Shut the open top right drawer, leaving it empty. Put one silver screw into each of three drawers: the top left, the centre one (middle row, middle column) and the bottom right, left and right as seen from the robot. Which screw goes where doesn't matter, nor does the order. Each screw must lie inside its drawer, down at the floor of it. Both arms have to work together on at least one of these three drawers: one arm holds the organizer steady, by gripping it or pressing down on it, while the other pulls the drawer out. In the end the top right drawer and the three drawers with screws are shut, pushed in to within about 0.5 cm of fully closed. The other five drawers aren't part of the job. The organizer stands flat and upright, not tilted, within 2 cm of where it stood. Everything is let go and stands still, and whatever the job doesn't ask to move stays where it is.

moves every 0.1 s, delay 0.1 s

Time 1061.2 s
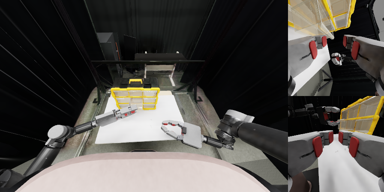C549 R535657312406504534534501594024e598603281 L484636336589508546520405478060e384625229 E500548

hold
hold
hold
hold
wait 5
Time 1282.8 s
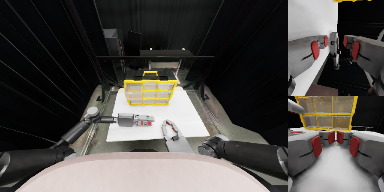C548 R549662323473505596596500527009e579610263 L521654318599515503515401501060e400617262 E500548

R498500499500492500500
R497500499500492500500
R497500500500491500500
R497500500500491500500
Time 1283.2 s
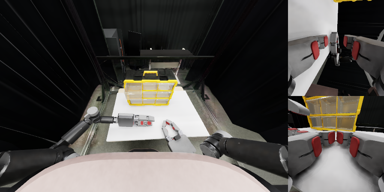C548 R548661323461505592592500539009e582610265 L521654318599515503515401501060e400617262 E500548

R497500499500491500500
R497500499500491500500
R497500499500492500500
R497500499500492500500
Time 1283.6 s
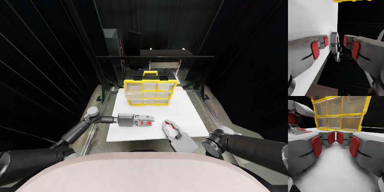C548 R546661322449504586586501551009e586609268 L521654318599515503515401501060e400617262 E500548

R497500499500491500500
R497500500500491500500
R497500500500491500500
R497500499500491500500
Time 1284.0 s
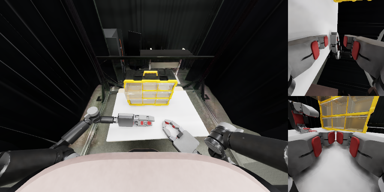C548 R545661321439505579579501561009e589607271 L521654318599515503515401501060e400617262 E500548

R497500499501492499500
R497500499501492499500
R497500499500492500500
R497501500500492500500
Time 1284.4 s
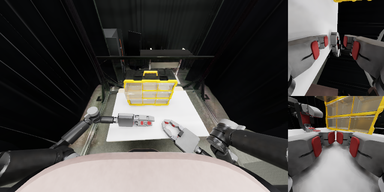C548 R544661321429505571571500571009e592606273 L521654318599515503515401501060e400617262 E500548

R497501500500492500500
R498500499500492500500
R497500499500492500500
R497500499500493500500
